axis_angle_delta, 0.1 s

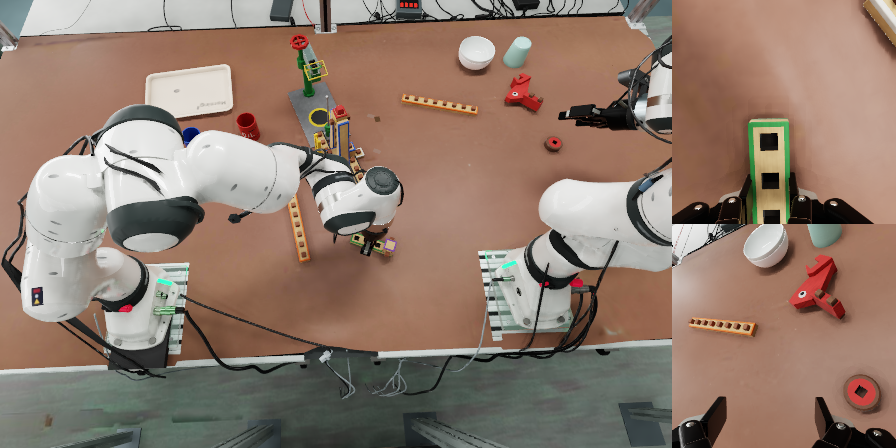R 383 -663 180, 52 41 -75, 3 -88 -47, 76. L 110 -99 15, 0 0 -100, 92 -39 0, 31. Camera -257 11 1030, 39 -1 -92, -5 -100 -1

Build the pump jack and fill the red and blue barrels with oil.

right position: -3.2 -3.4 -2.8; rotation: -0.70 -0.06 0.71 9.9; gripper: 7.6
left position: 0.1 0.2 0.2; rotation: 0.98 0.03 -0.18 0.3; gripper: 0.0
